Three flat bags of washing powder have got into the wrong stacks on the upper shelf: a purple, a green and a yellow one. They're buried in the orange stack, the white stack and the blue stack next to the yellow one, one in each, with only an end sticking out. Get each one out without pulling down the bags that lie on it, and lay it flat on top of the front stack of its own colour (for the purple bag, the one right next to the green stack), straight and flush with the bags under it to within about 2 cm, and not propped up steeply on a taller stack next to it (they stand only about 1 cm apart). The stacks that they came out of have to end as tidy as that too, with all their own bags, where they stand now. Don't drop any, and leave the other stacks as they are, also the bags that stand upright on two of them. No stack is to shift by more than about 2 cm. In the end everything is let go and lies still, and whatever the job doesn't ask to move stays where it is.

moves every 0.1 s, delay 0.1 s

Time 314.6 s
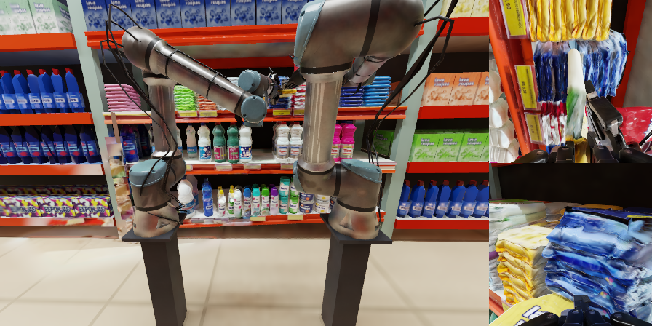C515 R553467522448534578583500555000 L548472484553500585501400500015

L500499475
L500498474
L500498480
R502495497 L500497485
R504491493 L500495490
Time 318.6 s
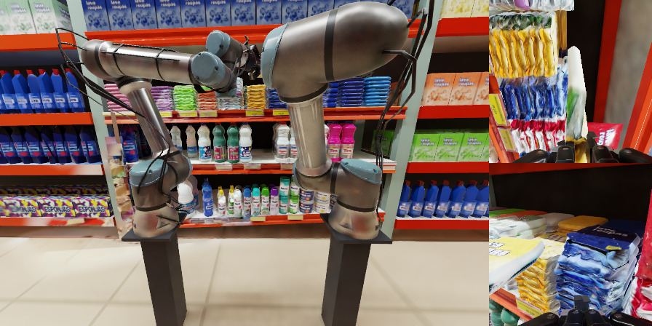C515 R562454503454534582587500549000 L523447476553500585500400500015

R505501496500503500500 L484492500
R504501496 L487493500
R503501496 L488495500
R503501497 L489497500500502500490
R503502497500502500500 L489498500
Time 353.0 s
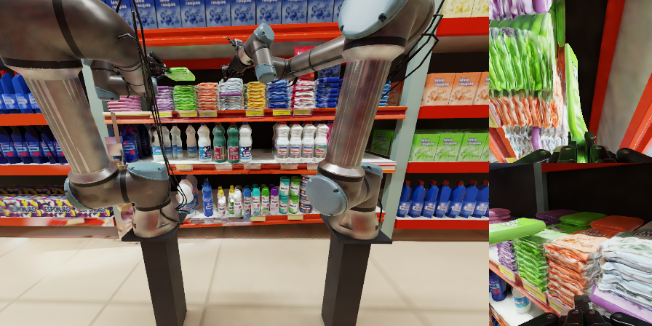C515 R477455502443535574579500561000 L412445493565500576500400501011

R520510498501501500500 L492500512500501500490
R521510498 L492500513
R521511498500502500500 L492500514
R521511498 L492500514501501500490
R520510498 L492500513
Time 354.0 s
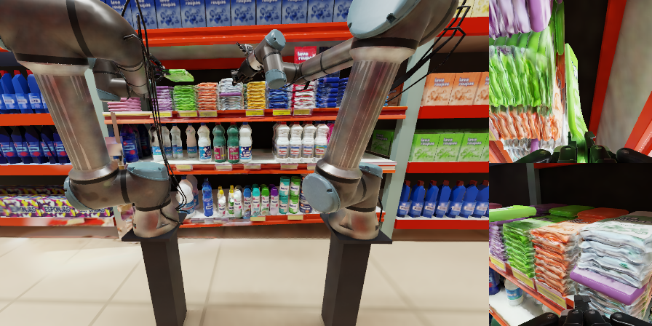C515 R489461500444535575580500560000 L408445501566500575500400500011

R512506499 L495500508
R511505499501501500500 L495500507
R510505499 L496500506
R509504500 L496500506
R509504500 L496500505
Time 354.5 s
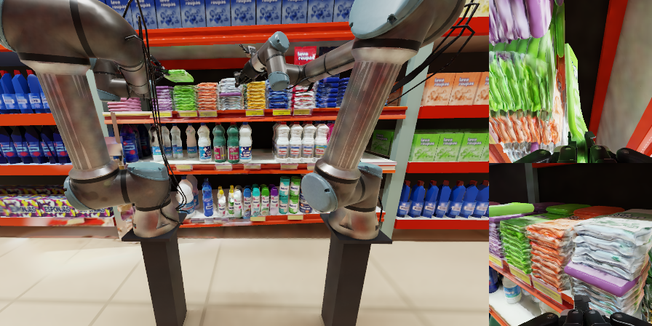C515 R492463500445535576581500559000 L407445503567500575500400500011

R508504500 L497500505
R507504500 L497500504
R507503500 L497500504
R506503500 L497499504
R505502500 L497499503
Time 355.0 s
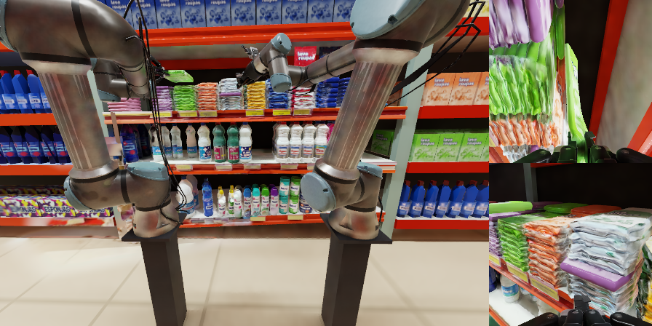C515 R494464500445534576581500559000 L406445504567500575500400500011

R505502500 L498499503
R504502501 L498500503
R504502501 L498500503
R504502501 L498500503500501500490
R504502500 L498500502
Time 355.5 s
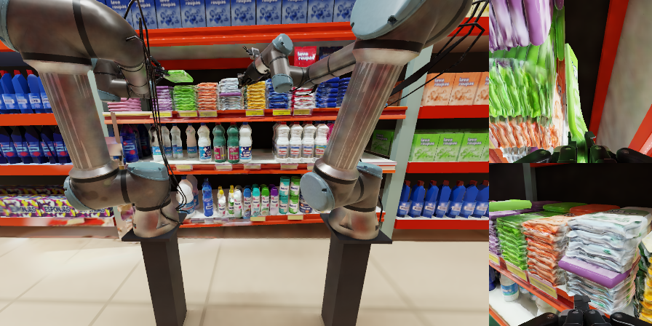C515 R496464500445534576581500559000 L405445505567500575500400500011

R504502500 L498500502
R504502500 L498500502
R504502500 L498500502
R504502501 L498500502
R504502501 L499500502
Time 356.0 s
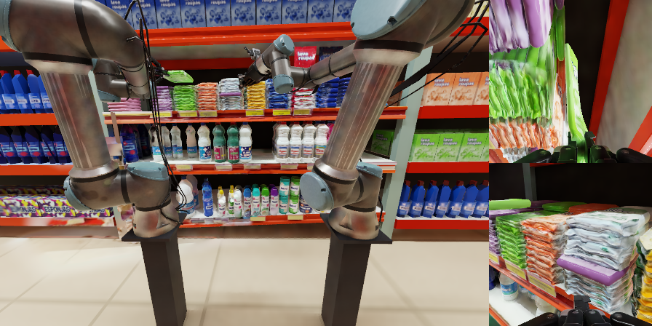C515 R497465499445534576581500559000 L405445506567500574500400500011

R503501501 L499500502
R502501501
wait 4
L501500506502499500490
L502502511504499500490
L502503516506499500490
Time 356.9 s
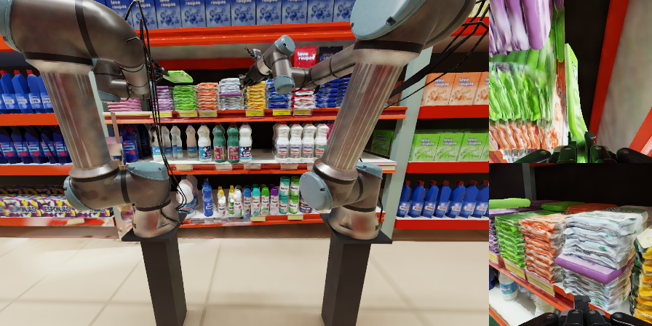C515 R498465500445534576581500559000 L404445507567500574500400500011

L502505519505499500490
L502507521504499500490
L502508521
L502510522
L501511522
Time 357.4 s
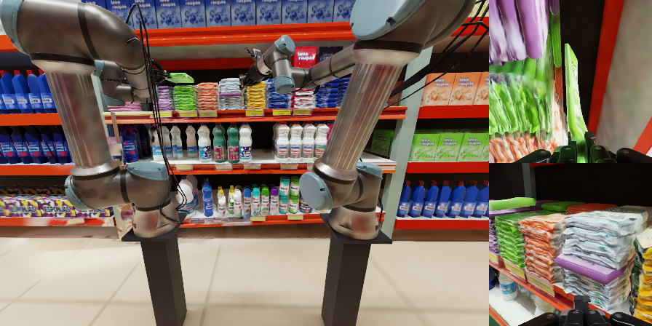C515 R498465500445534576581500559000 L405446512566496575500400495011

L501511521
L501511521
L501511521
L501511521
L504511521
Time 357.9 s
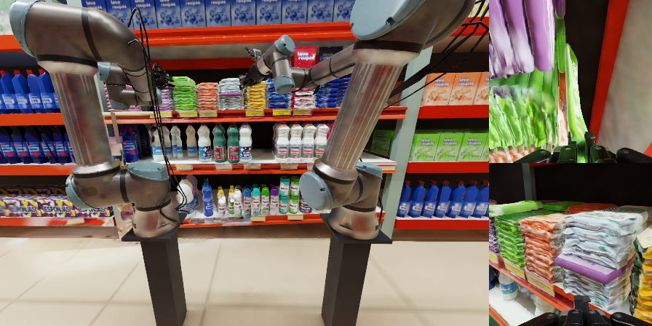C515 R498466500445534576581500559000 L405450519566496575500400495011

L506512520
L506509515
L508508512
L510507509
L509506506500500500526
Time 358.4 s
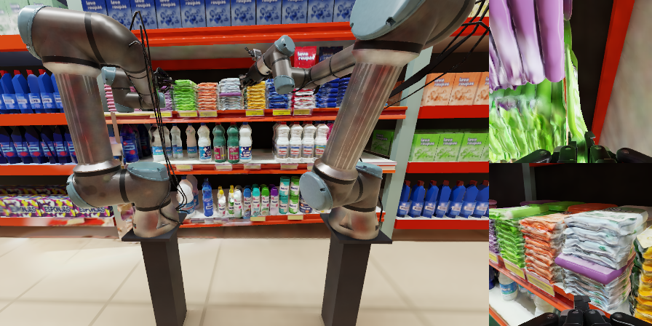C515 R498466500445534576581500559000 L407453524566496575500400495011

L507505504500500500526
L504503502500500500526
L502502501500500500526
L501502501500500500524
L500502501500500500509
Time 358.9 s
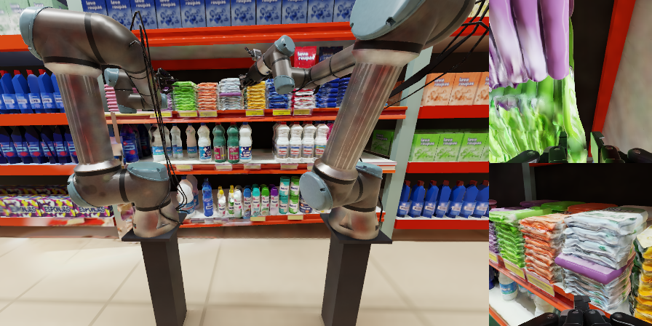C515 R498466500445534576581500559000 L408453525566496575500400494032

hold
hold
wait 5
L501500494499500500500
L501500489498500500500
L502500484497500500500
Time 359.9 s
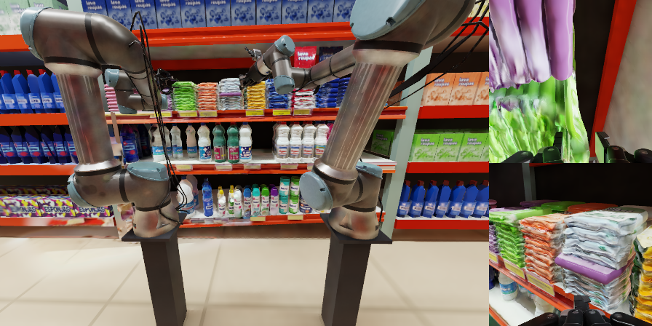C515 R498466500445534576581500559000 L409454525566496575500400495036

L502499480496500500500
L502499478496500500500
L502499477495500500500
L506499482496500500488
L510500487498500500488
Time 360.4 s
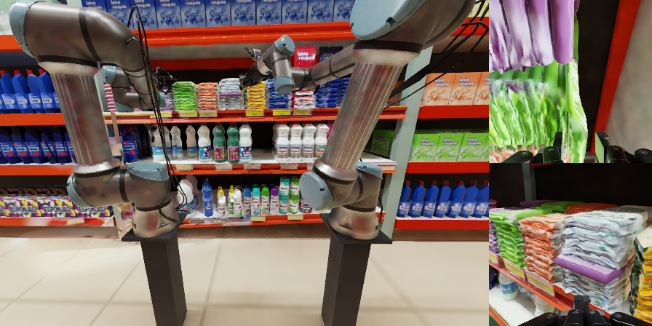C515 R498466500445534576581500559000 L409454520566499575500400499036

L514500492499500500476
L517500496500500500476
L518500497500500500468
L519500498500500500475
L515500504500500500480
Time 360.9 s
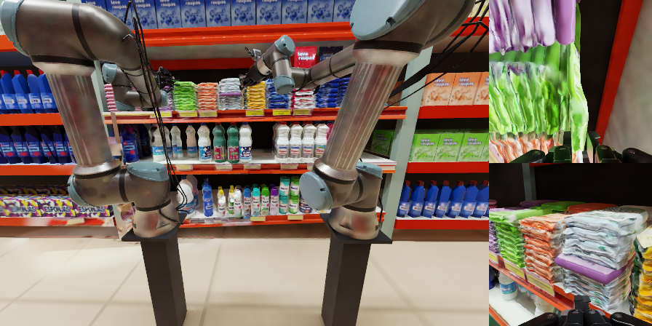C515 R498466500445534576581500559000 L413454517566500575500400500016

L510500511500500500487
L506499511500500500493
L503499515
L502499518
L501499514
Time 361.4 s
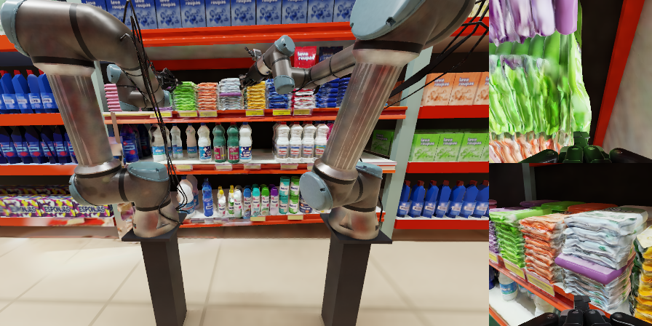C515 R498466500445534576581500559000 L416455520566500575500400500000

L501499517
L501499518
L501499515
L501499517
L501499519
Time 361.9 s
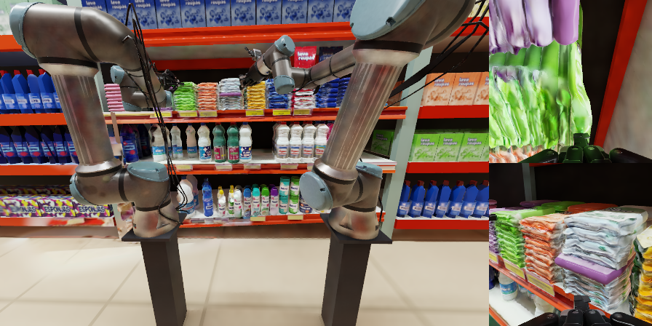C515 R498466500445534576581500559000 L416455525566500575500400500000

L501499515
L501499511
L501499506
L500492492
L499484478
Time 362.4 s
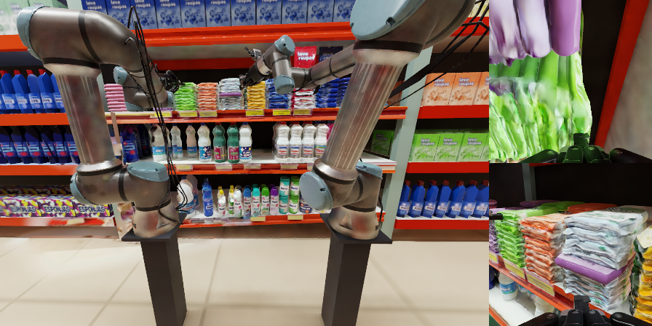C515 R498466500445534576581500559000 L416455528566500575500400500000

L499477467500500500526
L498473459500500500526
L499479467500500500526
L499485476500500500526
L500492485500500500519
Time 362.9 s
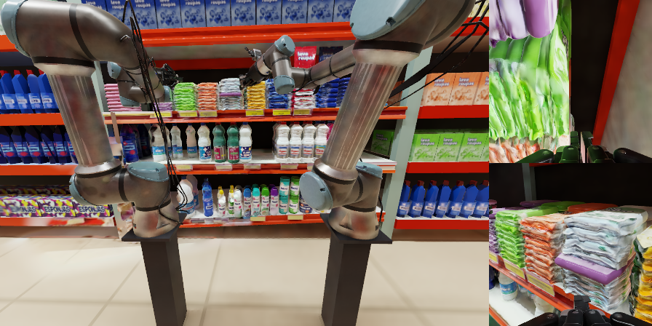C515 R498466500445534576581500559000 L416449520566500575500400500014

L500496492500500500505
L500498495
L500499497
L500499498
hold
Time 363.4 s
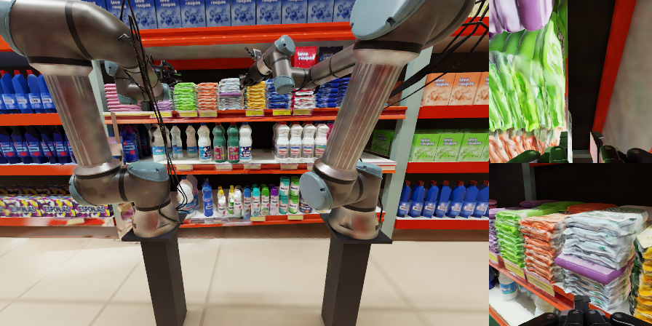C515 R498466500445534576581500559000 L416447518566500575500400500026

hold
hold
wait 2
L504502497500500500510
L508504493500500500510
L513505489500500500510
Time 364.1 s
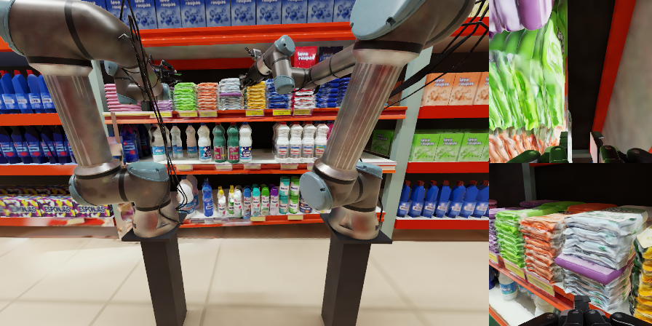C515 R498466500445534576581500559000 L416447517566500575500400500026

L516506486500500500510
L517506485500500500506
L518506484
L515505487
L516506488500500500506
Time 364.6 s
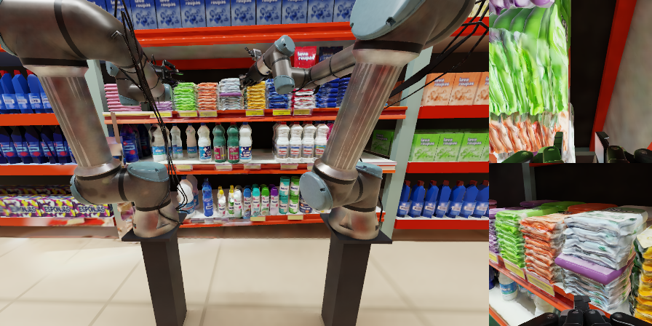C515 R498466500445534576581500559000 L421449513566500575500400501036

L517506488500500500506
L518507489500499500506
L519507488500499500506
L520507488
L520508488
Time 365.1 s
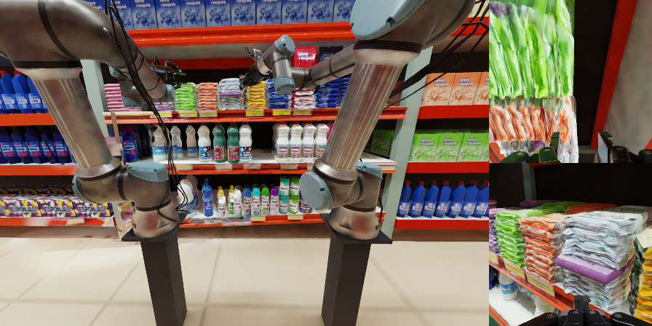C515 R498466500445534576581500559000 L426451510566500575500400501042

L517507490
L518507492500499500500
L519507494
L520508495500498500500
L521509495
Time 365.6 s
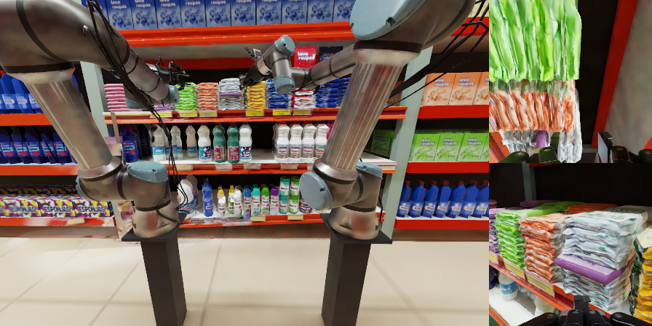C515 R498466500445534576581500559000 L431453507565500576500400501042

L522509495500498500500
L522509495
L519508496500498500500
L519508496
L520508497500497500500
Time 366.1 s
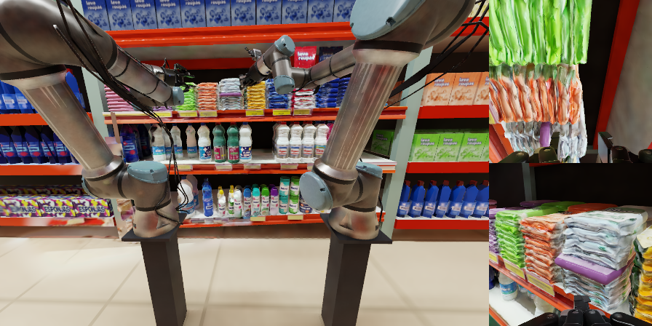C515 R498466500445534576581500559000 L438456505564500577500400500042

L521508497
L522509497
L522509497500497500500
L523509497
L519508497
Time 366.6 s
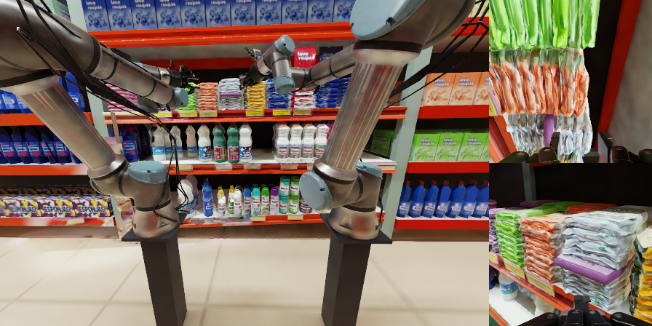C515 R498466500445534576581500559000 L444458504562500579500400500042

L519508497500498500500
L520508497
L521509497500497500500
L522509497
L522509497
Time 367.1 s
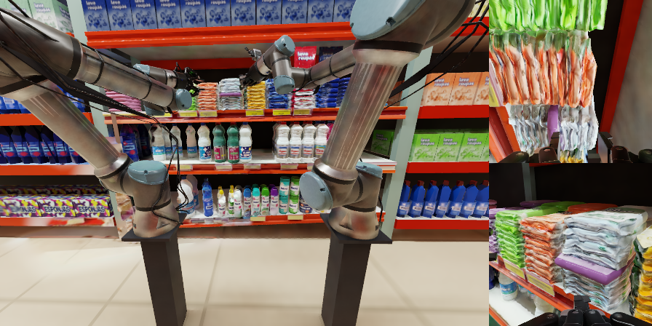C515 R498466500445534576581500559000 L450460504560500580500400500042

L523509497500497500500
L519508497
L519508497
L520508497500498500500
L521508497
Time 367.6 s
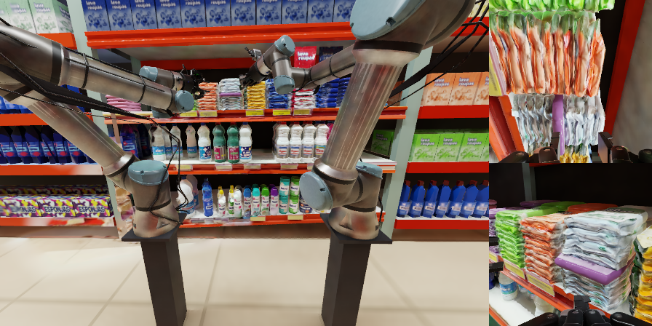C515 R498466500445534576581500559000 L456463503558500581500400500042

L522508497500497500500
L521508497
L521508497
L519508497500498500500
L514506498
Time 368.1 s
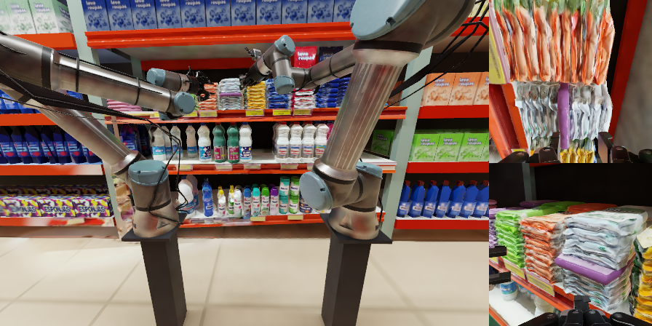C515 R498466500445534576581500559000 L463466502556500583500400500042

L513505498
L512504498500498500500
L512504498
L512504498
L511504498
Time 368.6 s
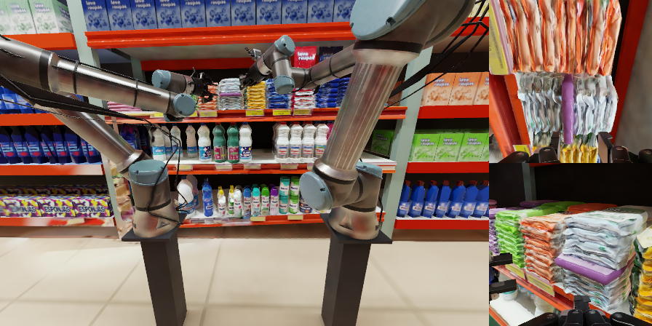C515 R498466500445534576581500559000 L467467501555501584500400500042

L510504498
L509504498500499500500
L509504499
L508504499
L508503499
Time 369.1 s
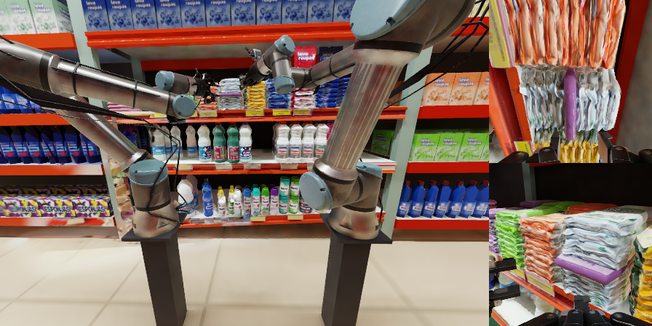C515 R498466500445534576581500559000 L470468501554500584500400500042

L507503499500499500500
L507503499
L506503500
L505502500
L505502500
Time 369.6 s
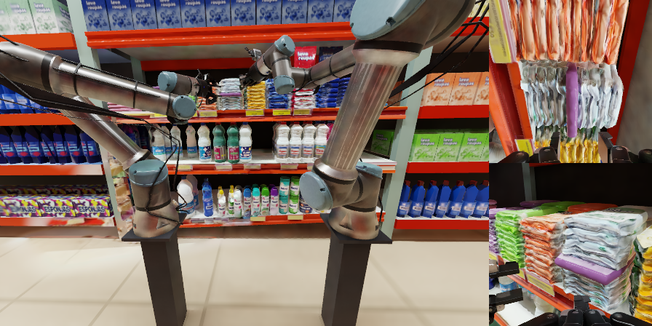C515 R498466500445534576581500559000 L472469500553500585500400500042

L505502500
L505502500
L505502500
L504502499500499500500
L504502499
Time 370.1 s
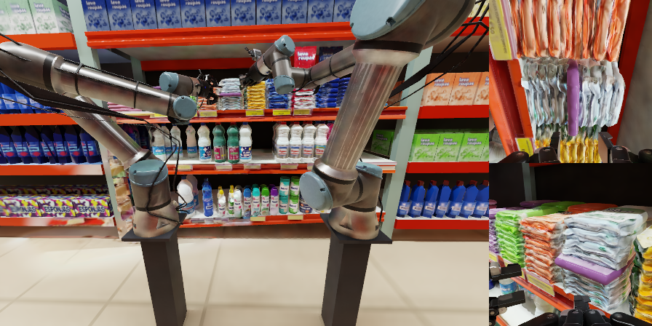C515 R498466500445534576581500559000 L473470500553500585500400500042

L504502499
L504502499
L504502500
L503502500
L503501500
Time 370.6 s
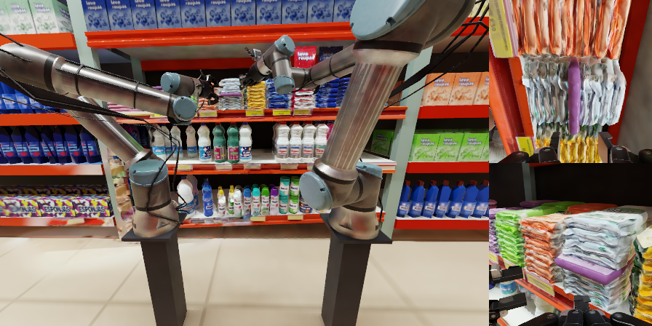C515 R498466500445534576581500559000 L474470500552500585500400500042

L502501500
hold
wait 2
R496499504 L500500505500499500500
R492499509 L500500510
R489499513 L500500515500498500500
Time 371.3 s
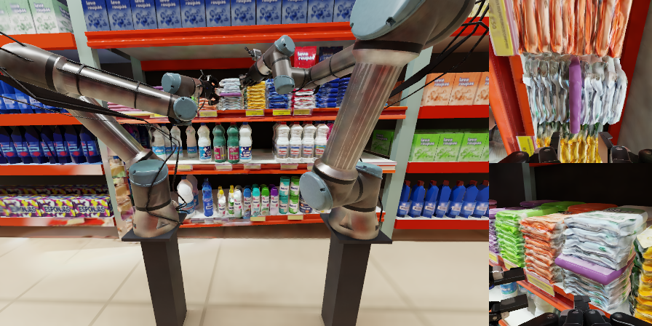C515 R497466500445534576581500559000 L474470500552500585501400500042

R488498514500499500500 L500498516
R487498516 L500498518500498499500
R486498517 L499498519
R485498518500498501500 L499498520500497499500
R486498516 L499498518
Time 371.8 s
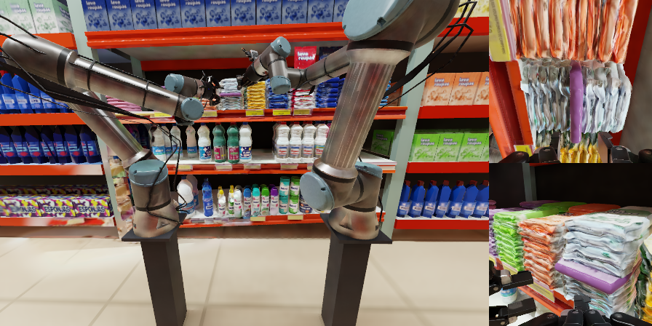C515 R494465504444534576581500559000 L475471505551500586500400500042

R486499516 L499499518
R485499516500498500500 L499498519500498500500
R484499517 L499498520
R486498516 L499498518500498500500
R485498516500498500500 L499498518
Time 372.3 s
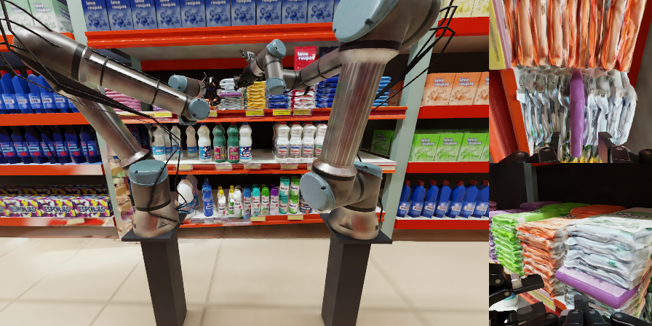C515 R490465509443534575580500561000 L474470511549500587500400500042

R486498517 L500498517
R486499517500498500500 L500499517500498500500
R486499516 L500499516
R487499515500498500500 L500499514
R488499514 L500498513
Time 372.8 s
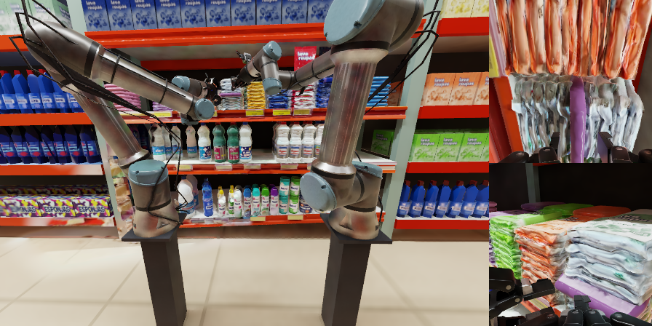C515 R486465514442535574579500562000 L475470516547501588500400501042

R489499513 L500498511
R491499512 L500498510
R492499511500498500500 L500498509
R493499510 L500498507
R494500509 L500498507
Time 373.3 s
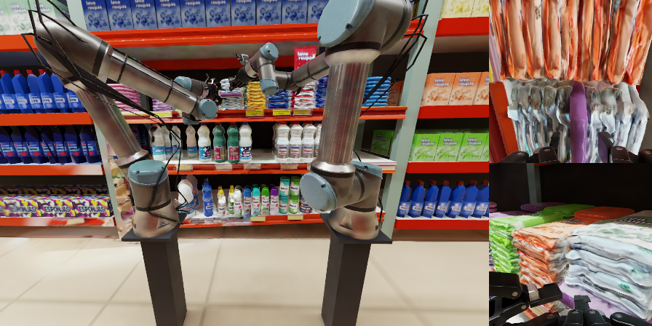C515 R483464518441535573578500563000 L475470519547501589500400501042

R496500509 L500498506
R497501509 L500498506
R498501509 L500499506
R498501508 L500499506
R499501508 L500499505
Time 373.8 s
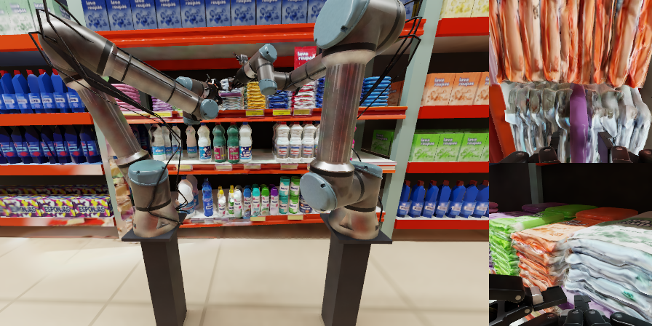C515 R481464520440535572577500564000 L475470521547501589500400501042

R499500507 L500498505
R499500506 L500498503
R499500505 L500498503
R500500505 L500498503
R500500505 L500498503
